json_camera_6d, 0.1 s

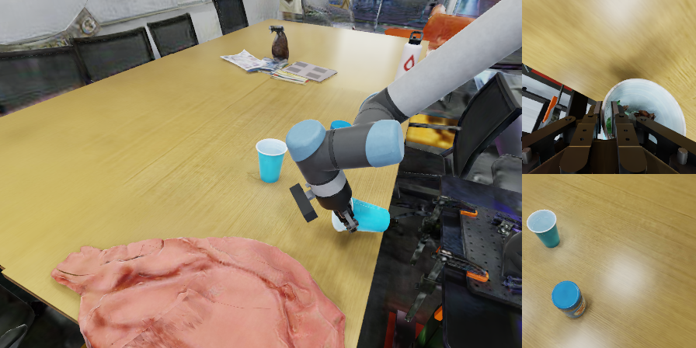R 210 119 756, 46 64 61, -24 -58 78, 11. Camera 628, 4 -80 -59
{"arm": {"position": [0.210, 0.119, 0.756], "rotation": [-0.857, 0.504, 0.108, -0.240, -0.576, 0.782], "gripper": 0.011}}

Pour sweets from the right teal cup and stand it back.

{"arm": {"position": [0.215, 0.123, 0.751], "rotation": [-0.849, 0.520, 0.091, -0.259, -0.560, 0.787], "gripper": 0.000}}
